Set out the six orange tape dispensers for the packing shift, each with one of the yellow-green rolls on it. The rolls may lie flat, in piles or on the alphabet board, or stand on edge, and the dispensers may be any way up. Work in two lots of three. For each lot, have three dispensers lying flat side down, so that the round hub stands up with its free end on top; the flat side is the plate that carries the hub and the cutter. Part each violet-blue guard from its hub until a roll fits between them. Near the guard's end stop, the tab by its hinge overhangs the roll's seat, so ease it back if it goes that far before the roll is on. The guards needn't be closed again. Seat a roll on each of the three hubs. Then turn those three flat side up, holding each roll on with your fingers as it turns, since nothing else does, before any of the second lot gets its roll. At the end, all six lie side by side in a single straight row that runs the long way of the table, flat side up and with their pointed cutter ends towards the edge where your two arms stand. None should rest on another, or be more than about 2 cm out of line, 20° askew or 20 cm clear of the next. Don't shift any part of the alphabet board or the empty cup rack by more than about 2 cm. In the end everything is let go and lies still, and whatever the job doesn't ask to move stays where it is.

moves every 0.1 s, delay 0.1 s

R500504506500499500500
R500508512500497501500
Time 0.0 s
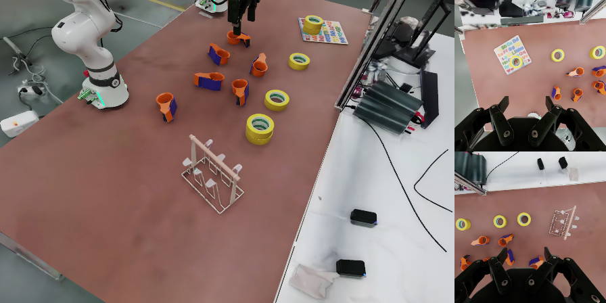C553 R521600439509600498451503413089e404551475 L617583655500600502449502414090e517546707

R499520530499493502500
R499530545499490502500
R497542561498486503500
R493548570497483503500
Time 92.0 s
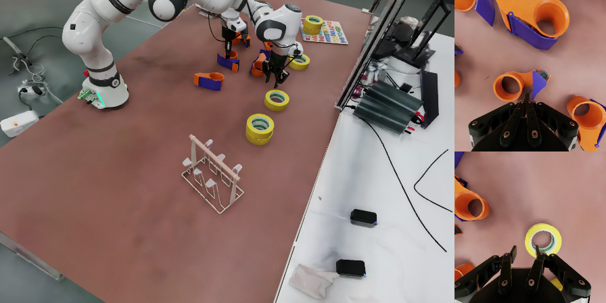C553 R568698502500600501571501430050e455597489 L514705563501600499499499400000e502568659

L482507499501498503500
L491507500501499503500
L496507500501499503500
L498501500501499503500
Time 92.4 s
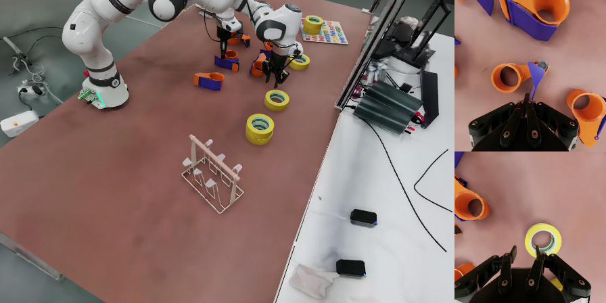C553 R568698502500600501571501430050e455597489 L509705563501600499500499400000e500568658

L498495500501499503500
L498482501501499503500
L498470502501499503500
L498469504502499503500
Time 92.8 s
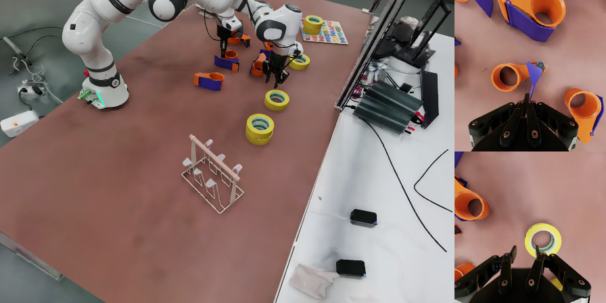C553 R568698502500600501571501430050e455597489 L509702562501600498500498400000e500567660

L498473505502499503500
L498486506502499503500
L498498507503499503500
L498506508503499503500
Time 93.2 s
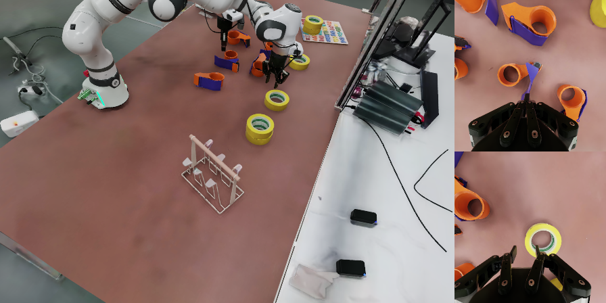C553 R568698502500600501571501430050e455597489 L509692561500600497500497400000e500563664

L498509508503499503500
L498509507503499503500
L498509506503499503500
L498508506503500502500
L498508506503500502500
L498508506503500502500
L498508506502500502500
L498508505502500502500
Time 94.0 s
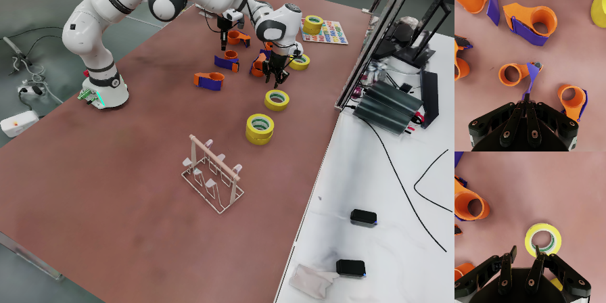C553 R568698502500600501571501430050e455597489 L509692562500600498500498400000e500563664

L498508504502500502500
L498507503502500502500
L498507503
L499507503
L499506502
L499506502
L499506502
L499506502
L499506502
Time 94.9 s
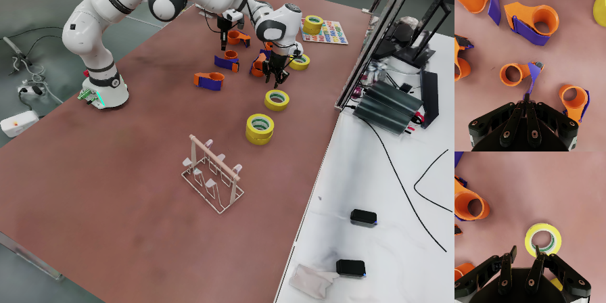C553 R568698502500600501571501430050e455597489 L509693562500600499500499400000e500563664

L499506501
L498505500
L498504499
L497502498
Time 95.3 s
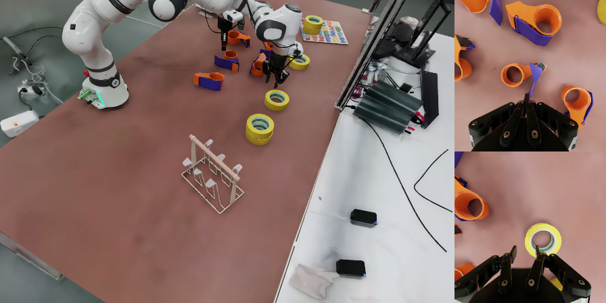C553 R568698502500600501571501430050e455597489 L510694563500600500501500400000e500563664

L496501497
L496500497
L496500497
L496500497
L497500497
L497500497
L497500497
L497500497
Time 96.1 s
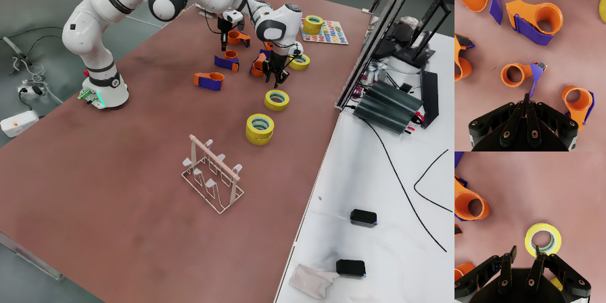C553 R568698502500600501571501430050e455597489 L509694564500600500501500400000e500563663

R500508500 L503499501
R500516500 L509499506499499501500
R500525500 L524497518499498501500
R501532500 L537496531500498501500
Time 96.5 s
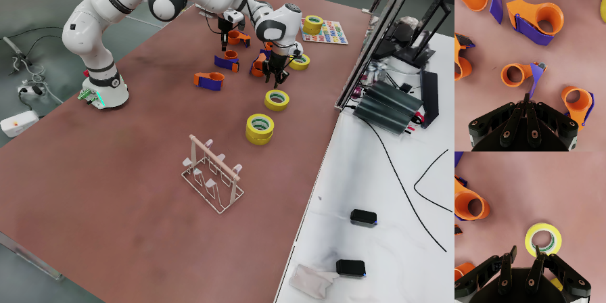C553 R568698502499600501571501430050e456598489 L510694564499600500502500400000e501563664

R503536500 L552493546499497501500
R505536500 L562488557498496500500
R505530500 L566485564498495499500
R506524499 L565483568498495499500
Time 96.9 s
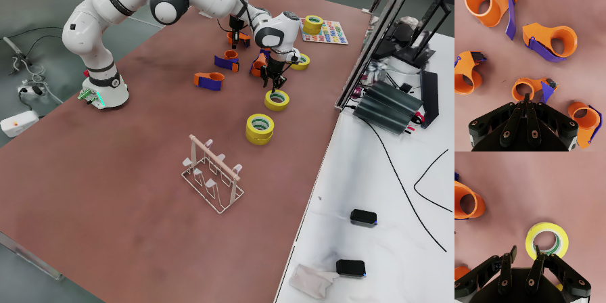C553 R567706502498600501571502430050e457600489 L526695574498600502507502400000e505560668

R506516499 L562483567498495500500
R507510499 L560484566497495500500
R507508500 L560486564497495499514
R507507500 L560487563497496499506
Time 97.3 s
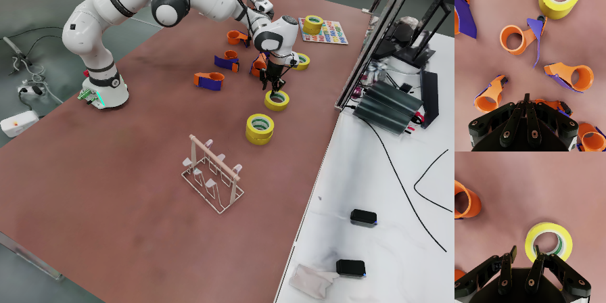C553 R566709502498600501571502430050e457602489 L548692593498600502513503401001e510554678

R507507500501500499460 L560487563498496499511
R507507500501500499460 L560487562498496499500
R506507500501500499460 L561487561498495499511
R506507501501500499470 L560487560498495499506
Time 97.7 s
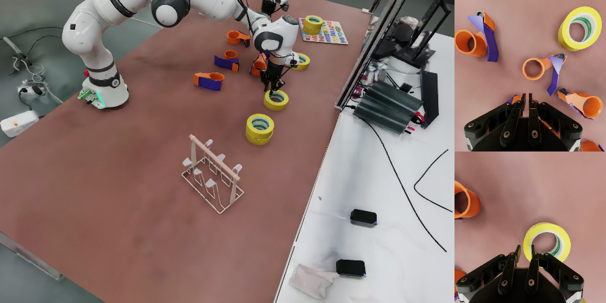C553 R567709501498600501571502430026e457602489 L569690611498600502520502402012e514551686

R506508502501500499478 L560487560498496499512
R506508502501500499479 L559488560498496499507
R506500502501500499479 L558488559499496500512
R506493502 L558487558499495500506
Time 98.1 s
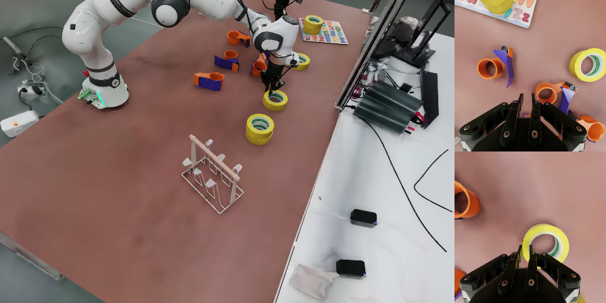C553 R567709501498600501571502430021e457602489 L590688629499600501526501403025e519550691

R506471502 L559486556499495500512
R505450502 L562487554499495500507
R498437511500502499490 L564489554499496500512
R491432521499505500490 L566492553500496500506
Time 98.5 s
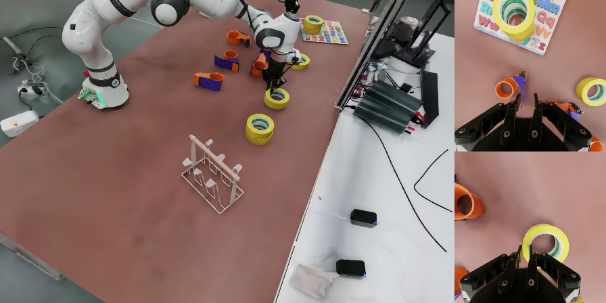C553 R568703501499600501571501429021e456600489 L609684648499600500532500405037e523551695

R478447542497511500490 L568495553501496500512
R466466560495515501490 L570496553501495500506
R456486574493518501490 L571497552501495500509
R449496579491520501490 L571497553501496500500
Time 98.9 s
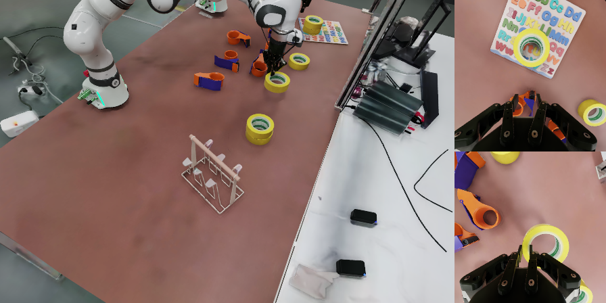C553 R565688514499600499561500421021e452592493 L629681665500600499538500407049e531553696

R448499578490521500490 L565497547501496500500
R450498575490522498490 L559498542501497500500
R452495572490522497490 L544506529
R454493570490522497490 L531514518
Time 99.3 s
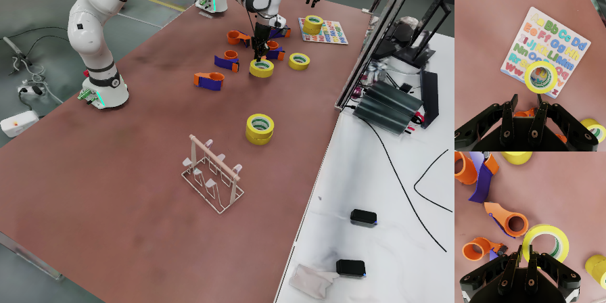C553 R550689541498600491542493409021e446587506 L647680680500600499543500410052e540559695

R454492569490523497490 L518518508
R456493570490523496490 L510519502
R459493571490522495490 L506512499
R462493574491522495490 L506505499
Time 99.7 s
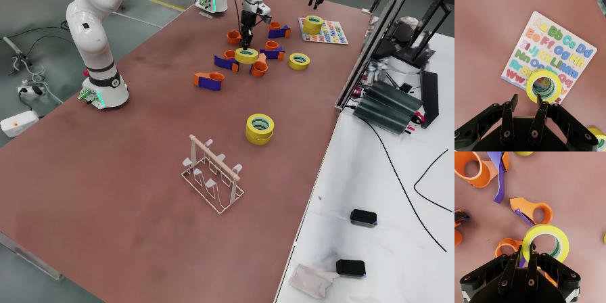C553 R535688565497598482518483403021e441586518 L651685684498600500543501410052e546563694

R470496567492519495490 L506500500
R478502561493517495490 L507498501
R491516542494512496490 L506498501
R500527526496507497490 L506498501
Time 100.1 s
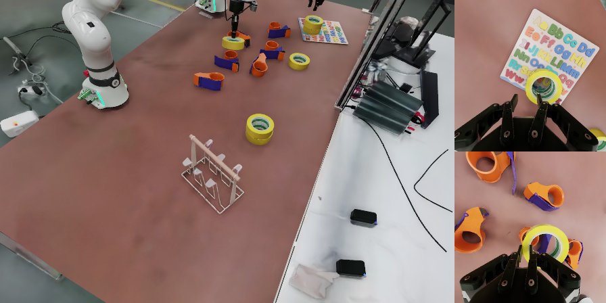C553 R521686586496597475497475403021e436590528 L652686683498600501543501410052e547564693

R507530512497504498490 L505498502
R510528504 L505499502
R511516502 L505499502
R510507504 L505499502
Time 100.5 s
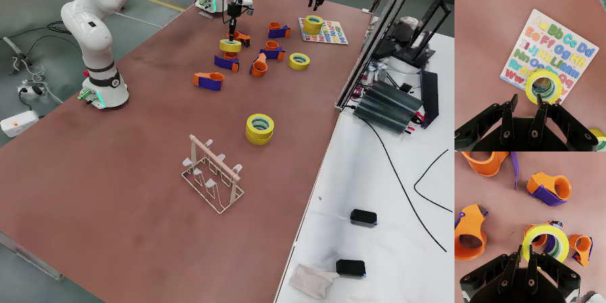C553 R520695590495596472492472404021e437597533 L652686683498600501543501410052e547564693

R508500506 L505499502
R507498506 L505499501
R506499505 L505499501
R505500504 L504499501
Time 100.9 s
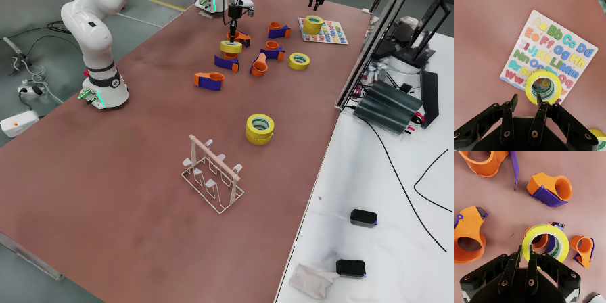C553 R521696590496596472491472404021e437599533 L652686683499600500543501410052e547564693

R505501504 L503499501
R505501504 L503499501
R505501504 L503500501
R505501504 L502500501
R505501504 L502500501
R504501504 L502500501
R503501503 L502500501
R501501502 L502500501
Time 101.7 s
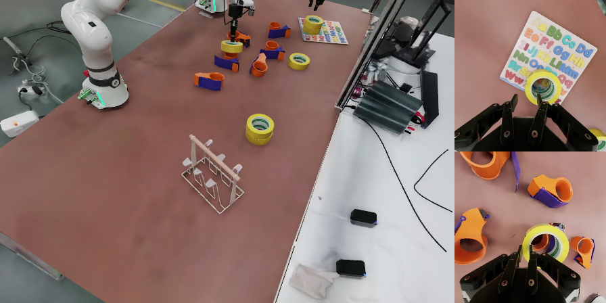C553 R522695591497596473491472404021e438599533 L652686683499600500543501410052e547564693

L502500501
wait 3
R499503501 L500509502
R498507501500499499490 L500517502501499500500
R498511502 L499526502
